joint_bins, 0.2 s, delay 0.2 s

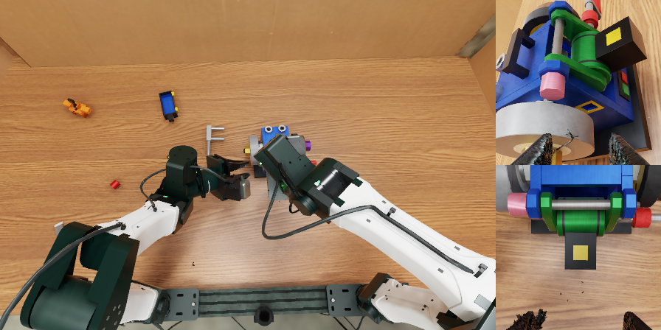R joints 43 85 66 -51 14 37, 271 -57 164, 41 3 -91, 7 -100 0, 39. L joints -18 93 30 31 43 69, 315 37 112, 40 -83 -38, -74 -5 -67, 27. Camera 62 39 785, 37 -2 -93, -3 -100 1

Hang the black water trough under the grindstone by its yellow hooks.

128 128 128 128 128 128 112 128 128 128 128 129 129 78
